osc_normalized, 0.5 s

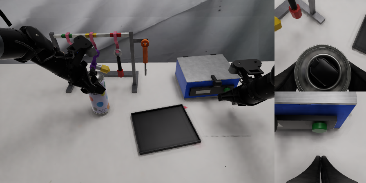R 428 -302 47, 50 4 -86, 7 -100 0, 0. L 447 141 118, 35 -44 -83, -77 -63 1, 60. Camera 16 -12 480, 73 4 -68, 1 -100 -5

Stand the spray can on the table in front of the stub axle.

[0.000, 0.000, 0.000, 0.000, 0.000, 0.000, 1.00, 0.066, 0.038, -0.077, 0.002, 0.002, 0.007, 0.02]
